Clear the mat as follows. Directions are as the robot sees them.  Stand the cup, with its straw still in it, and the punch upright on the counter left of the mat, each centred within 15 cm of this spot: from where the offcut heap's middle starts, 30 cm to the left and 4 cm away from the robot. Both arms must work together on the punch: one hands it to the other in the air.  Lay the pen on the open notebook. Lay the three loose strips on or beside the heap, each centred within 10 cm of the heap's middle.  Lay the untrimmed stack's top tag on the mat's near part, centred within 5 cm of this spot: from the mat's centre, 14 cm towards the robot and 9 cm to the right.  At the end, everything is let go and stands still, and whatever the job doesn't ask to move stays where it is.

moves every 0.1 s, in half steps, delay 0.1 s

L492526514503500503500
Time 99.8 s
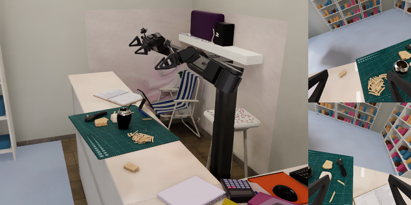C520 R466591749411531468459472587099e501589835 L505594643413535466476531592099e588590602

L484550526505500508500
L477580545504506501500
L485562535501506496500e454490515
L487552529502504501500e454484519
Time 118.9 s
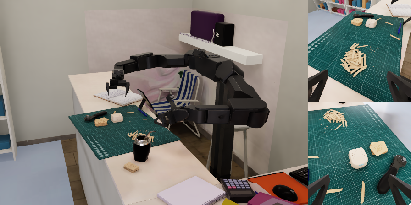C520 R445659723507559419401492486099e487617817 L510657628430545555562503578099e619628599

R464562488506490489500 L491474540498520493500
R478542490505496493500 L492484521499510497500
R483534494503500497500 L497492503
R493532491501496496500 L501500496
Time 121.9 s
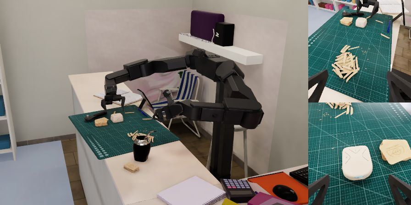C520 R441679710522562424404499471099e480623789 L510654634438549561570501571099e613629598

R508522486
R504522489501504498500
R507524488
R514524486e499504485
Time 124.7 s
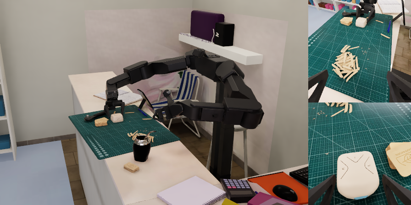C520 R444686703522561424404499471076e480625784 L510654634438549561570501571099e613629598

R503504499500500500485
R503506499501500498485
R502506501501500498485
R503506499500500500492
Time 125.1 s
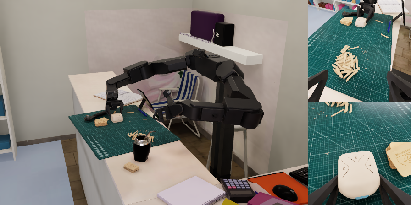C520 R444686703522561424404499471063e480625784 L510654634438549561570501571099e613629598

R503504499500500500492
R503480499501500498492
R500454500
R503436497
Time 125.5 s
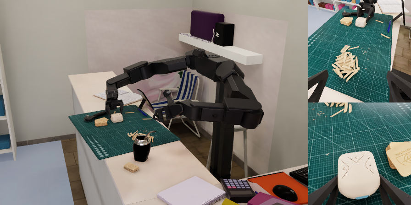C520 R444685703523562425404501472063e480625785 L510654634438549561570501571099e613629598

R500418500
R494438500498498506490
R496470499
R503496499
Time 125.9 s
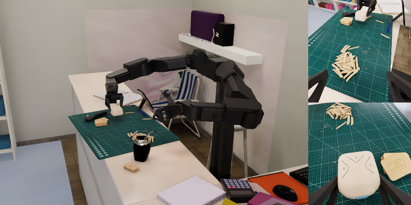C520 R444675702523561424404501472063e480620787 L510654634438549561570501571099e613629598

R504498500
R504498500
hold
hold
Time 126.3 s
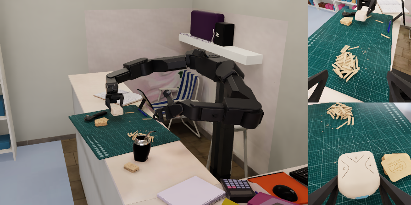C520 R444674702523561424404501471063e480620787 L510654634438549561570501571099e613629598

hold
hold
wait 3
R517490494 L482494525502508501500
R537484488 L466486549502514501500
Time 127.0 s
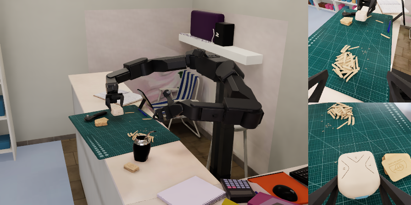C520 R445674702522562425404501472063e480620788 L510654634439550561571501571099e612629598

R556478487498494499490 L448478570505520504500
R559478484498492499490 L448484581507522505500
R558476481498492499490 L449492573506520502500
R556474483497494501490 L452492570506520502500
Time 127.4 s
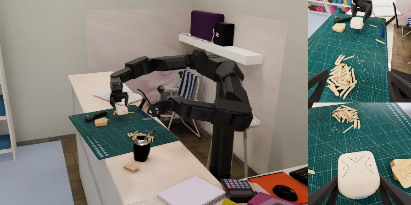C520 R453672700523562425404501471063e480619794 L502651645446549568578500562099e601633599

R553474484 L448494570505520504500
R555472484 L450500571506520502500
R557474485498494499490 L450504569504518501500
R557474485498494499490 L450508569504518501500
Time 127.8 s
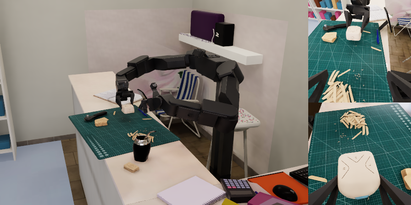C520 R462669698523562425404501471063e481618799 L494650657454547576586500551099e586637602

R552474486 L450510569504518501500
R550476487 L453514563502516501500
R536482490497494501490 L466512545500512500500
R519488494 L472510534499508502500
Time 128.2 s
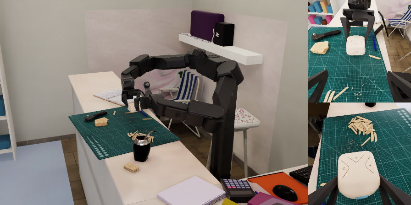C520 R470666695524562425405501470063e482617801 L487652668463544581591500542099e574640606

R501492498 L473512531499508502500
R497492497 L475510538502510501500
R497492497 L477506538502508501500
R496492499 L480506529501506503500
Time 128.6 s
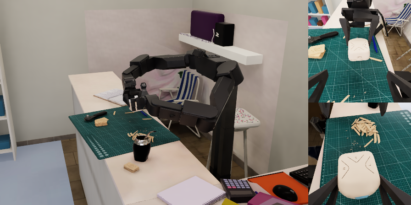C520 R473665695526561425405501468063e482617801 L482654673467544583593500536099e567641610

R496492499 L485506522501506503500
R496494499 L484504524
R496494499 L486502525500506500500
R497494497 L486502527499506502500
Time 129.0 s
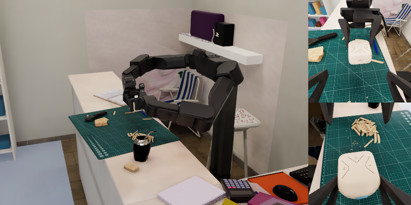C520 R473665695526561425405501468063e482617801 L481656675469544584594500535099e564642612

R497494497 L484500526502506501500
R497494497 L490500522
R497494497 L492498516
R497494497 L497496514
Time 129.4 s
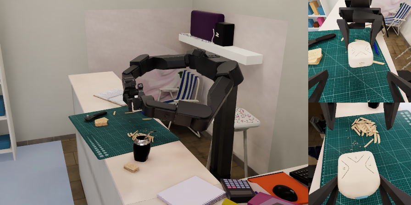C520 R473665695526561425405501468063e482617801 L479656677471544585595500532099e561642613

R496494499 L497496514
R496496499 L498496512
L498496512
L498498512
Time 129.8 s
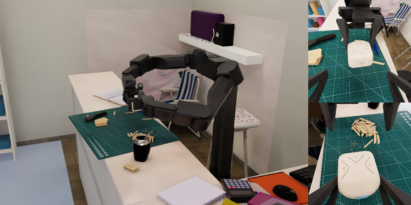C520 R473664695526561425405500468063e482617801 L479656677471544585595500532099e561642614

L498498512
L499498508
L498498506
L498498506
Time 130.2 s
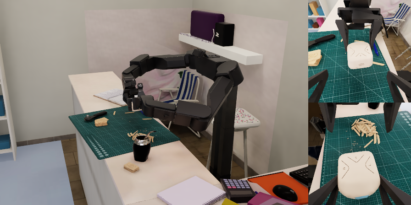C520 R473664695526561425405500467063e482617801 L479656678472544585595500531099e560642614

L498498506
L498500506
L498500506
L499500504
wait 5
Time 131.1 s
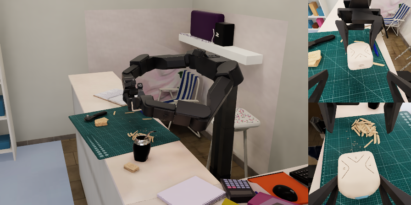C520 R473664695526561425405500467063e482617801 L478656679472543586595500531099e560642614

hold
L495510519
L490520537499498502500
L493522547
L505514532
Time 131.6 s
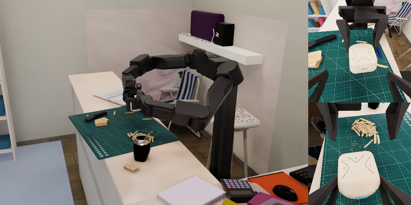C520 R473664695526561425405500467063e482617801 L476658682471544585595501532099e558643616

L501510520
L494508515
L496510522
L499510521503498499500
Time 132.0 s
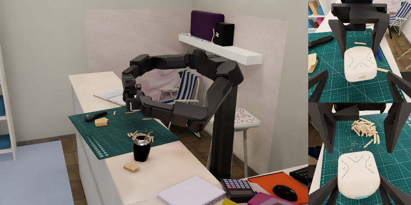C520 R473664695526561425405500467063e482617801 L476660686471544585595501532099e557646618

L499510513
L502508511
L499506515
L498506516
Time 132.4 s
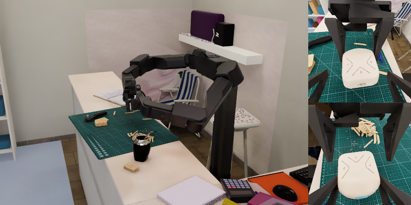C520 R473664695526561425405500467063e482617801 L475662689470544585594500533099e556648619

L500506511
L503504503
L503504499
hold
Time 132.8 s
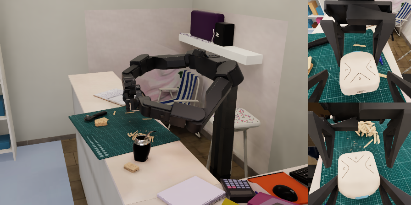C520 R473664695526561425405500467063e482617801 L474663692471544585595500532099e555648620

hold
hold
hold
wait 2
L501498498500500500492
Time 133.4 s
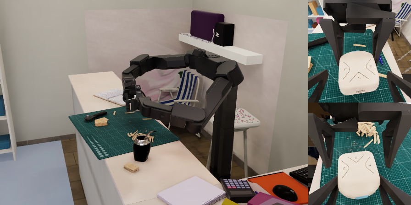C520 R473664695526561425405500467063e482617801 L475663692471544585595500532099e555649620

L501500498500500500492
L501500498500500500485
L499500497500500500485
L499500497500500500485
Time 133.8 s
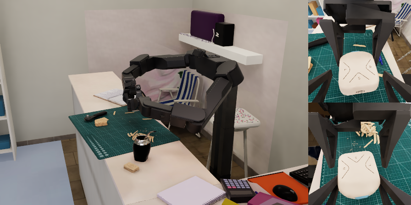C520 R473664695526561425405500468063e482617801 L475663692471543585595500532082e555649620

L499500497500498500485
L499500497500498500485
L501500498500500500485
R504500500 L500500496498500499485
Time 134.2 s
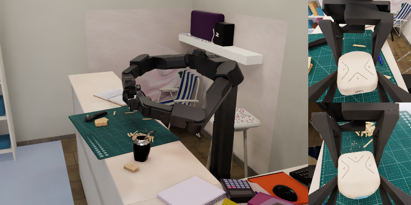C520 R472664695525561425405500468063e482617801 L475663692471543585595501532062e555649620

L500500496498500499492
L499500497500500500492
L499500497500498500492
L498500495
